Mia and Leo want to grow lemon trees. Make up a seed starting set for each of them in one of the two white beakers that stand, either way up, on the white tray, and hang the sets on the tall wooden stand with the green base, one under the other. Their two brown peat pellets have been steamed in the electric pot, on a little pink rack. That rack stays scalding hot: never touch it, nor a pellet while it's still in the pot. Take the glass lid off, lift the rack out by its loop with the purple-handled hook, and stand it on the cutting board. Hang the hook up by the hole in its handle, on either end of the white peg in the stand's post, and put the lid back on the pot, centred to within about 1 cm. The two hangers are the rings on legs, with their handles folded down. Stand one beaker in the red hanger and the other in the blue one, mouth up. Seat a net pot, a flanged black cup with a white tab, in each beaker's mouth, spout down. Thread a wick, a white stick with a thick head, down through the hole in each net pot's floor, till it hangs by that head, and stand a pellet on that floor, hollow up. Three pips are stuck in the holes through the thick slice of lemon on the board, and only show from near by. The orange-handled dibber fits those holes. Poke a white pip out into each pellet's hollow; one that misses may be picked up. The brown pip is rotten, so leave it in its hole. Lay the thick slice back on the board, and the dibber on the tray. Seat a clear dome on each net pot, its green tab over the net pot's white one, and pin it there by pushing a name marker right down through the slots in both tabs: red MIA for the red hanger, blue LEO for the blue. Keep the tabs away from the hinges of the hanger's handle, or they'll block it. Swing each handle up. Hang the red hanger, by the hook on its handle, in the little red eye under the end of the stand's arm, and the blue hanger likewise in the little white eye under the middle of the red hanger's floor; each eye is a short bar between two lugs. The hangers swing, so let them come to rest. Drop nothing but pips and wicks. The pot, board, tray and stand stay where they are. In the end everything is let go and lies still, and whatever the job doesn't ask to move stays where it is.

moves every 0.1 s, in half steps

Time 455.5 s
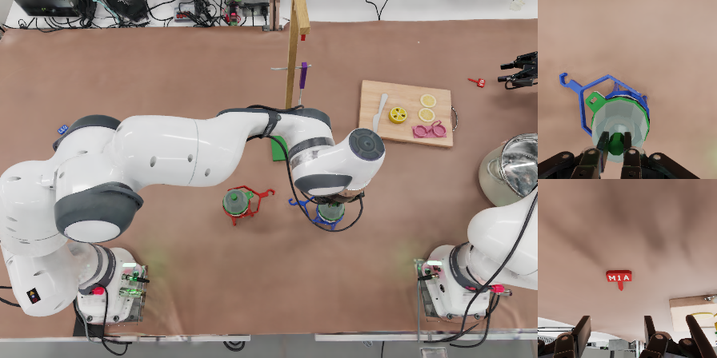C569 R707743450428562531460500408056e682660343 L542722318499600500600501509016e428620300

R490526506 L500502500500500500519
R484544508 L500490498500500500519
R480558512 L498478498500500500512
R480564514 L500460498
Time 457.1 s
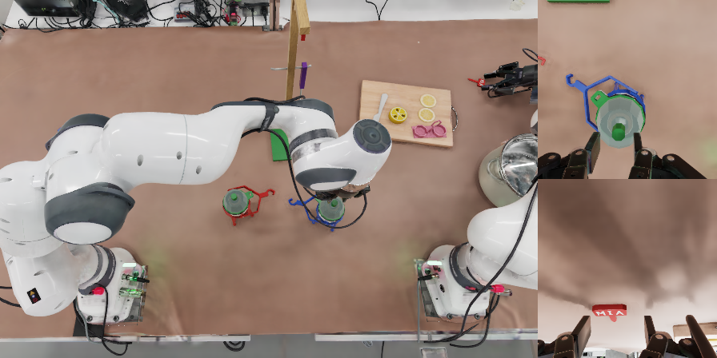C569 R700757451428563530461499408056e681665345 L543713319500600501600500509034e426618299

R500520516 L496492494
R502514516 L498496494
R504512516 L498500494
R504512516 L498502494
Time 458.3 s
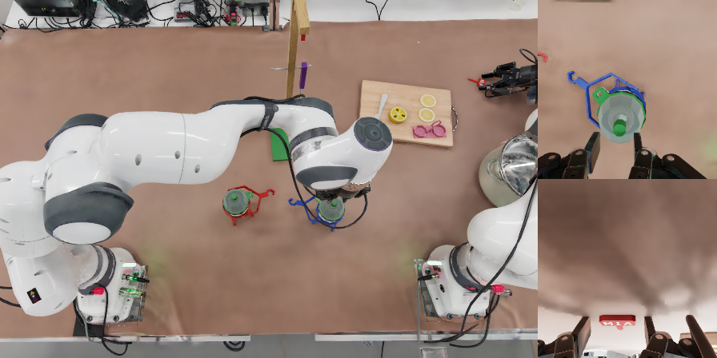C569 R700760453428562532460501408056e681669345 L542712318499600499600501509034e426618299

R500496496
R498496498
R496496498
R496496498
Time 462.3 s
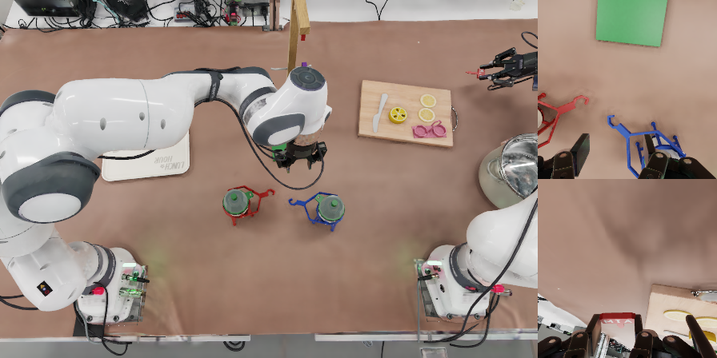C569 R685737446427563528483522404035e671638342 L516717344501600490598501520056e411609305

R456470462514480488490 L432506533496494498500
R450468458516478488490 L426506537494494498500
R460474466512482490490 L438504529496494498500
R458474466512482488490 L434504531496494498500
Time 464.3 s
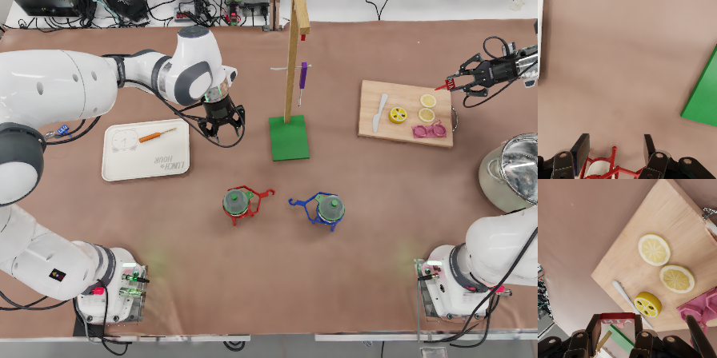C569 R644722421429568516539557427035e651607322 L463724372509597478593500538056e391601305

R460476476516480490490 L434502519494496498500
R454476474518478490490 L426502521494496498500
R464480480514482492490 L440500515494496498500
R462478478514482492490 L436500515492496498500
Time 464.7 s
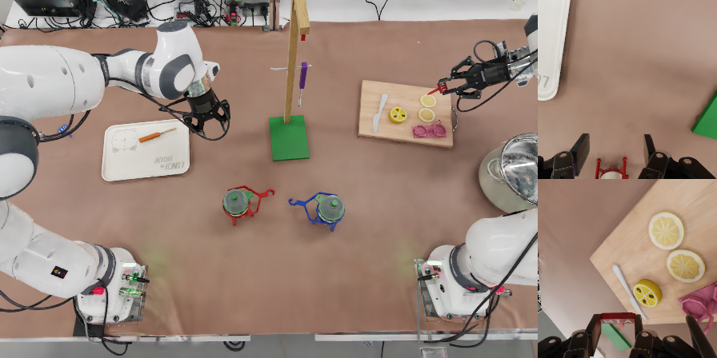C569 R636720417429569513548561437035e647604317 L452726377511597477591500541056e388600306

R462478478516480492490 L434500515492496498500
R456476476518476490490 L426500517490496498500
R466478484516482492490 L440498513492498500500
R462476482516482492490 L438498513492496500500
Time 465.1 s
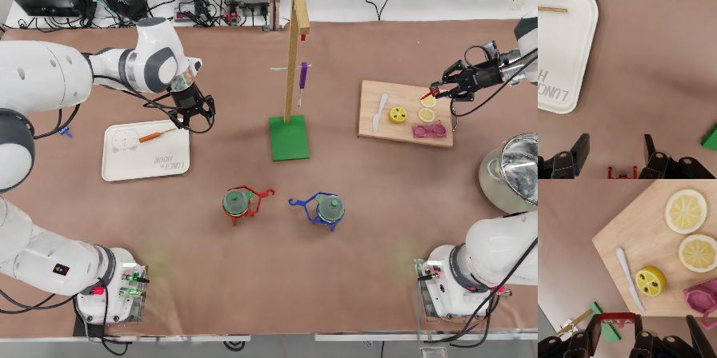C569 R628719412430570510556564448035e645601312 L440727382513596475590500545056e385600307

R460476480518480492490 L436500513492496498500
R452476478520478492490 L428502515490496498500
R462478486516482492490 L440500511490498498500
R460476486516482494490 L438500513490496498500
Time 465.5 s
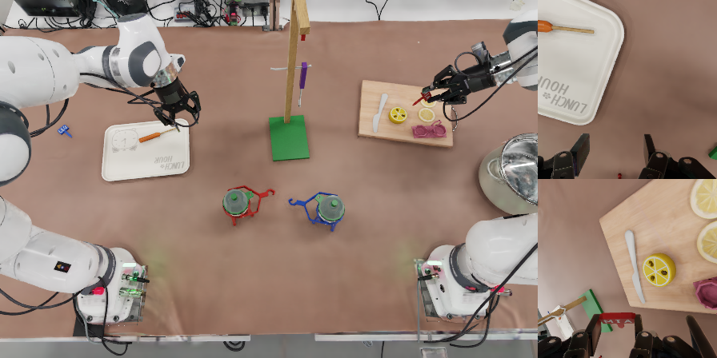C569 R620717406431572508564566461035e642599307 L429728385515595473588500548056e383600308

R458474486516480494490 L436504515490496498500
R452474482518478494490 L430506521490496496500
R462476490516482494490 L444506517490498498500
R458476488516482494490 L442508519490498496500
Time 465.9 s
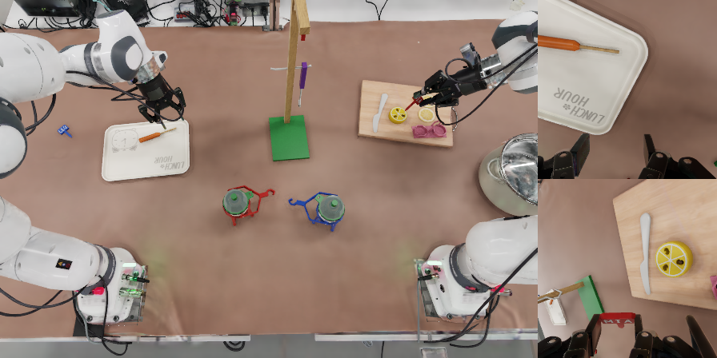C569 R613716402431572505568567472035e639597303 L418728388517594472586499551056e380600309

R454474486518480494490 L440512523488496496500
R448474484520478496490 L432514527488496496500
R458476492516482496490 L446514527488498498500
R456474492518482498490 L444516531488498498500
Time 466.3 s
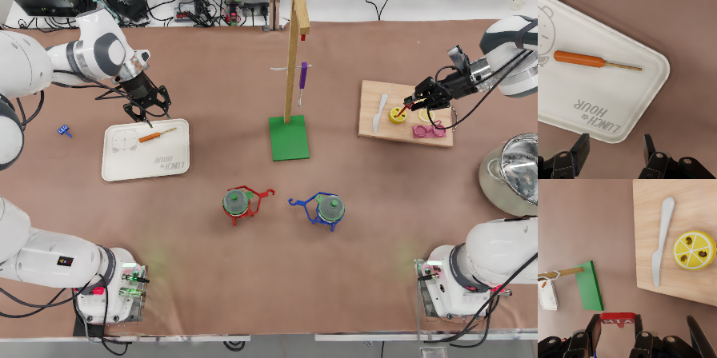C569 R604715396433574502573567488035e637595298 L406729390520593470584499554056e377601311

R452472492518482498490 L442516535488498496500
R444472487520478498490 L434516539488496496500
R452472496518484500490 L446514535490498496500
R448472494518484500490 L442516535488496496500
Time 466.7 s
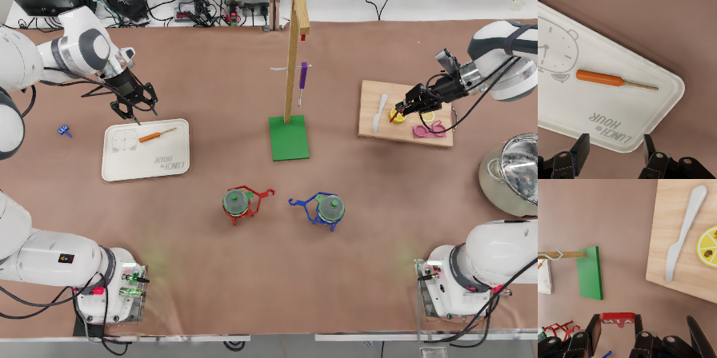C569 R596715391434575499575566502035e635594294 L395731393523592469582499557056e375603314

R446470493518482500490 L438516533488496496500
R438470491520480502490 L430516535488496496500
R446470499518486502490 L442516533488498496500
R444470497518486504490 L440516533488498496500
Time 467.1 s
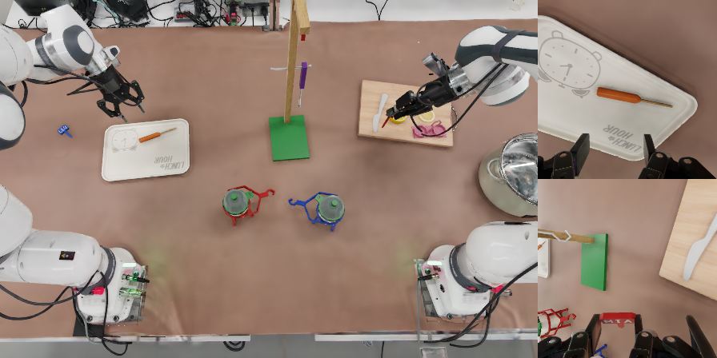C569 R589714386435576497575564516035e633594291 L383732396525591468580499560056e372605318

R440468495518482504490 L436518535488498496500
R434468491520480504490 L426518537488496494500
R444468497518484504490 L440516533490498494500
R440470497518484504490 L436518531488498494500
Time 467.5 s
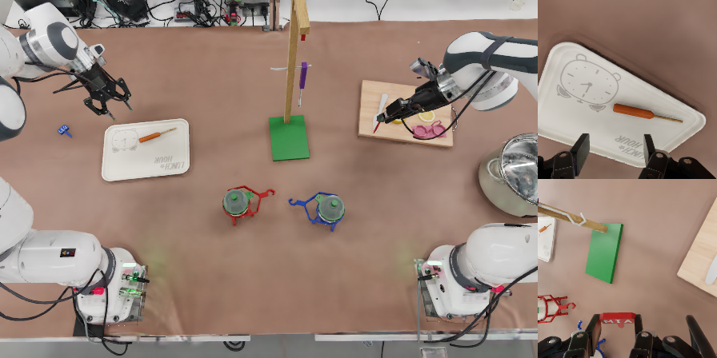C569 R581713381436577495573562530035e631593287 L372733399528590467578499563056e368608322

R436468493518482504490 L432518531488496496500
R430468491520480504490 L424520533488496496500
R440468497516486506490 L438518531490498496500
R436468495516484506490 L434518529488498494500
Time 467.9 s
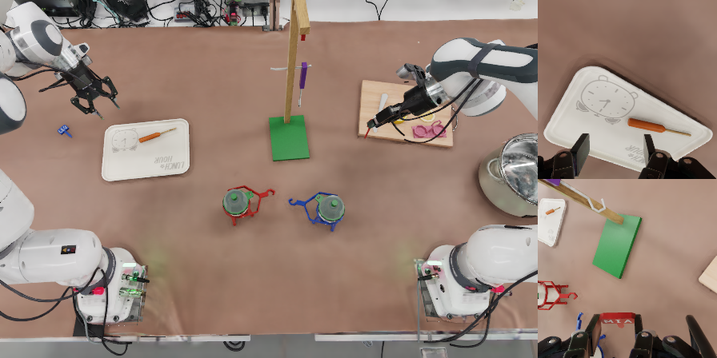C569 R573713376438578493568559543035e630593285 L360734401531589466575499566056e365611326

R434468493518482506490 L432520529488496494500
R426468491518478506490 L422520531488496494500
R436468497516484506490 L434520527490498494500
R434468495516484506490 L430520525488498494500
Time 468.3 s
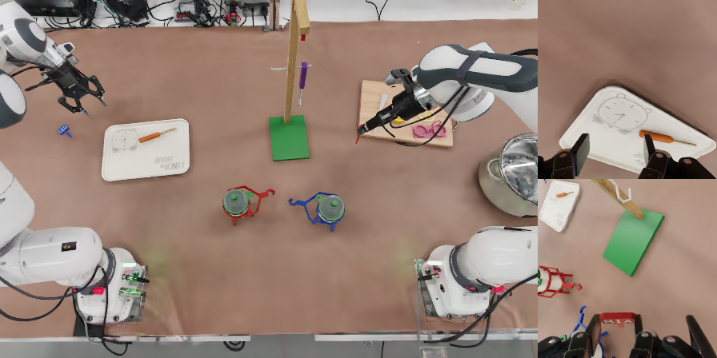C569 R565713372439578491562555555035e629593283 L349736403534587465573499568056e360616330

R432468493516482508490 L428522525488496494500
R424468489518478508490 L418522525488496494500
R434468495514484508490 L432520523490498494500
R430468493516484508490 L428522521490496494500
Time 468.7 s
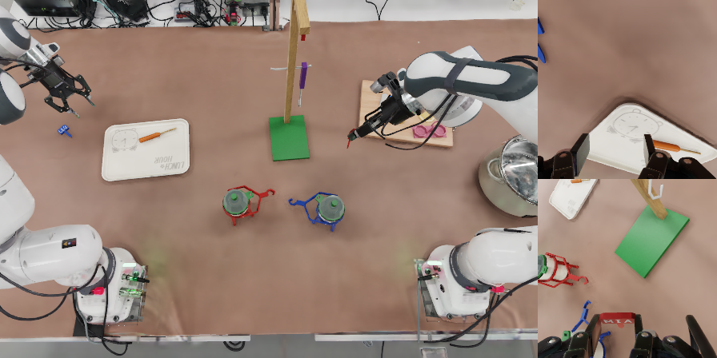C569 R557712367440579489555551566035e628593281 L337737405537586464571499571056e355621334

R426468493516482508490 L426522521488496494500
R420468489518478508490 L416522519488496494500
R430468493514482508490 L432522517490498494500
R426466493514482510490 L428524515490498494500
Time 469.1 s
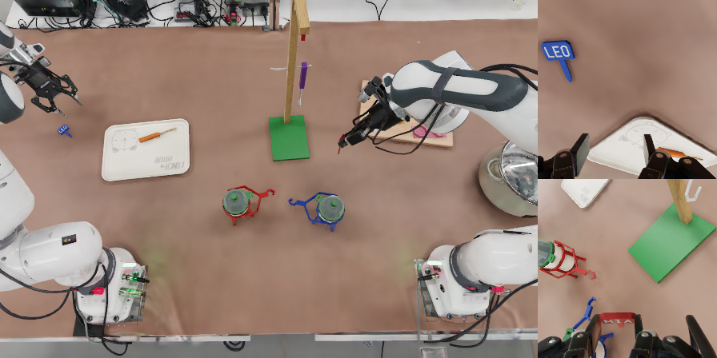C569 R549713362441580487546546576035e627593280 L326738406540584464568499573056e349627337

R420464493514480510490 L424524511488496494500
R412464491516478512490 L414524509488496494500
R420464499512484510490 L430522509490496494500
R410464495514480512490 L428524505490496494500
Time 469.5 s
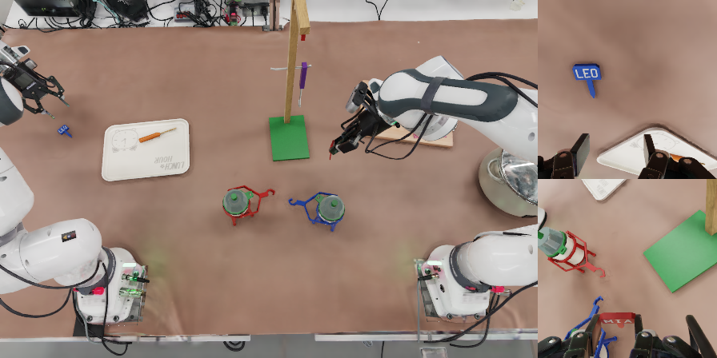C569 R542712357443581486535540585035e626593279 L314739405544582464565499576056e342635340

R402466491514476512490 L428524501490496494500
R400468491514476512490 L434522499490498494500
R390470487514472514490 L440522497492498494500
R384474485514470514490 L448522498492498494500
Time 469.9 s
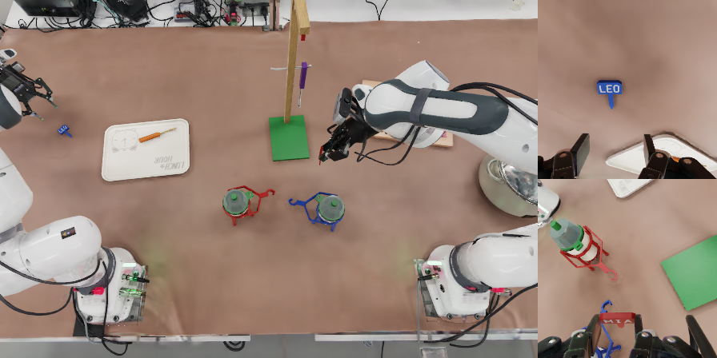C569 R533711351444581484521532592035e625593279 L304740404547581464563499578056e336642341

R388478491512472514490 L460520498492500496500
R384480491510472514490 L476516502492502498500
R380482489510470514490 L490516504492502498500
R386484491510472514490 L498514504492502498500
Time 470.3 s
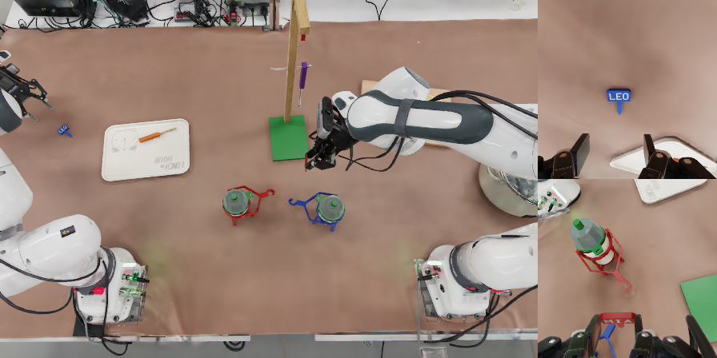C569 R522711345445581482505525597035e623594281 L300741404548580464562499578056e333647341

R384484489510470514490 L500512502492502498500
R382486485512468512490 L500512500494502498500
R388486489510470512490 L500512500494502500500
R384486487510470512490 L496512502
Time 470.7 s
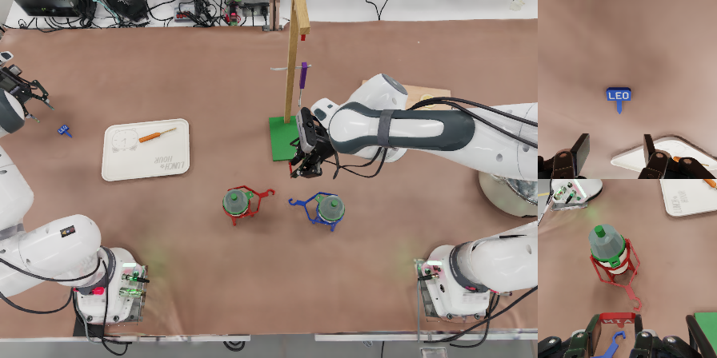C569 R511711339446581479488517598035e620595285 L301742403548579461563499578056e332649342

R380488485510468512490 L494506506
R386488489508470512490 L492498508
R380490485508470514490 L492492508
R380492485508470514490 L494490504
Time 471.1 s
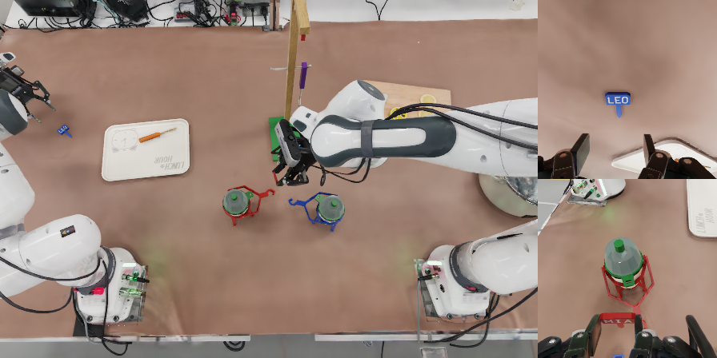C569 R500712333448582476470509595035e616596291 L301743404548578461564499577056e332651342

R386492487508472514490 L496492500
R394498491506476514490 L498496496
R406500499504480512490 L500500494
R416502505502484510490 L500500494
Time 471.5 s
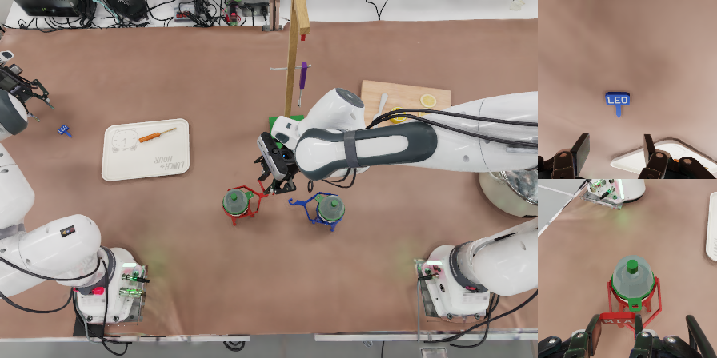C569 R491714327449582474457502590035e612599296 L300743405548579461563500578056e332651342

R424502509500488510490 L500500494
R434496515498494510490 L500500494
R444498519496498508490 L500500494
R452500522496502508490 L502500494
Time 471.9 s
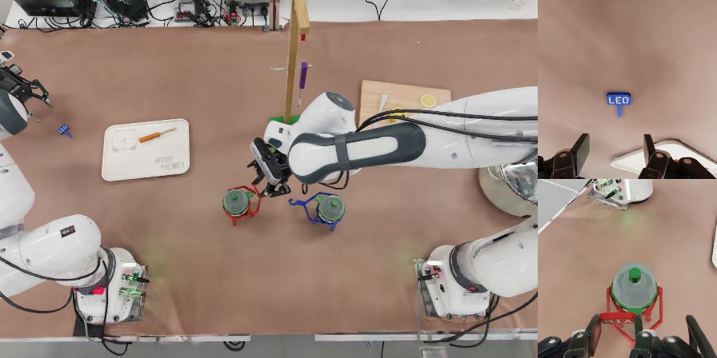C569 R488716326449582473452499588035e610600300 L300743405547579461563500578056e332651342

R456502522494502508490 L502500496
R456504522494502506490 L502500496
R456504520494502506490e474520532 L504498498
R456500522494504506490e476520528 L504498500
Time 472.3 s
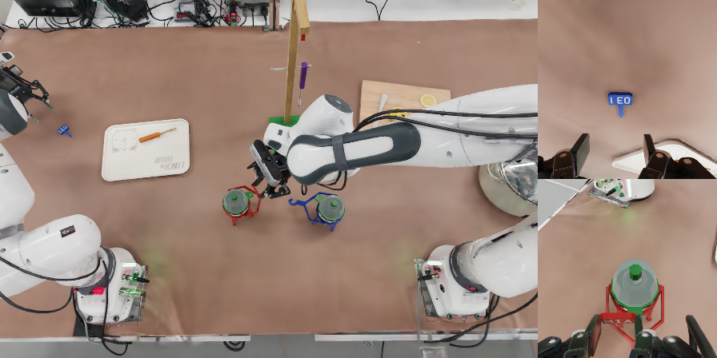C569 R488719326449582472451499587035e609601301 L300743404547579461563501578056e332651342

R456496522494504508490 L502496500
R456490524494504508490 L502496502
R456486524494506508490 L502496502
R456486524494506508490
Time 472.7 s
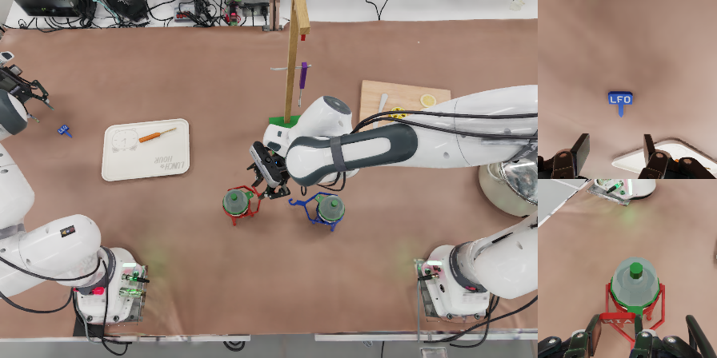C569 R488720326450582473451499587035e608602302 L300742404547579461563501578056e332651342

R456486524492506508490
R456486522492506508490
R460486522492506508490
R466486516494504506490
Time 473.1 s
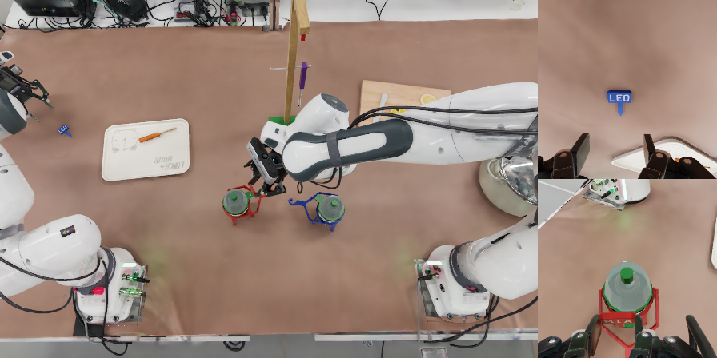C569 R484719328448580472453500588035e607603304 L300742404547579461563501578056e332651342

R476486510
R488488502
R498490498
R504494494
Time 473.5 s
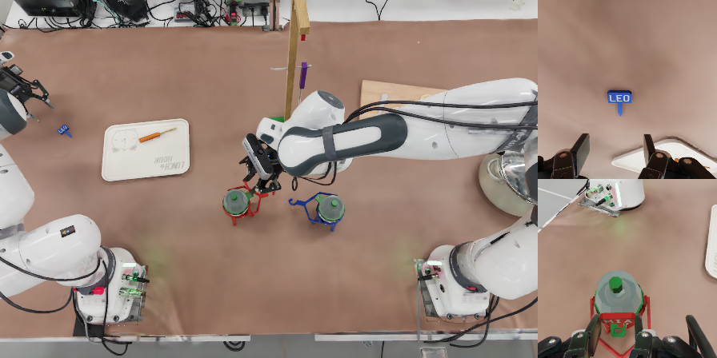C569 R481718329446579472454500589035e605604306 L300742404547579461563501578056e332651342

R508496494
R508496496
R508496498
R508496500
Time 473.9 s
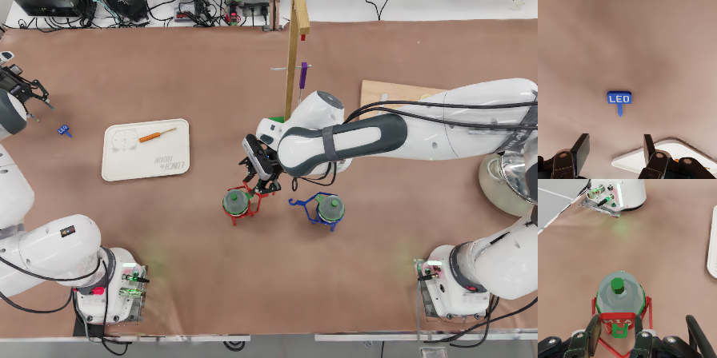C569 R481718329446579471453501588035e605604306 L300742404547579461563501578056e332651342

R508496500
R508496500
R508496500
R508498500
R508500500
R508502500
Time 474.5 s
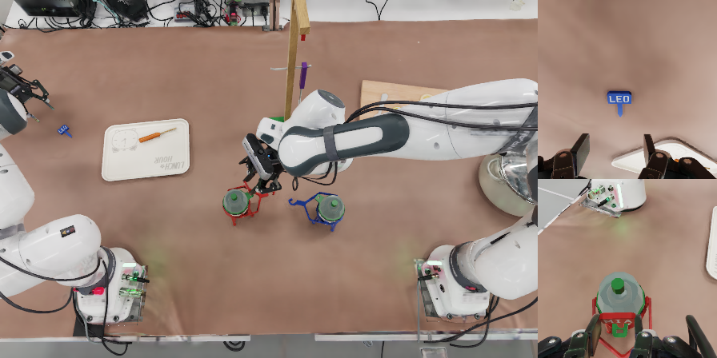C569 R482717329446579471453500588035e606604305 L300742404547579461563501578056e332651342

R506502498
R504502500
hold
hold
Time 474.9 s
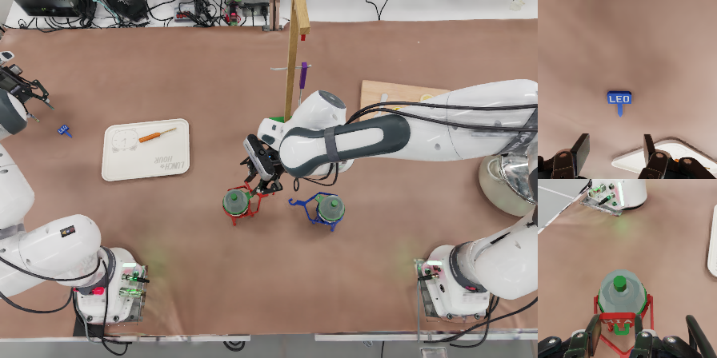C569 R482718329446579471453500588035e606603305 L300742404547579461563501578056e332651342

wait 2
R500504502
R500508500
R500510500
R498514500
R496516502
R496518502
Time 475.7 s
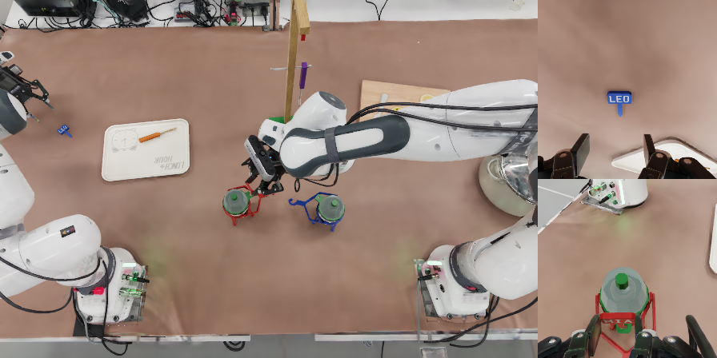C569 R483719328447580471453501588035e606603305 L300742404547579461563501578056e332651342

R494520504
R492522504
R492522506
R490524506
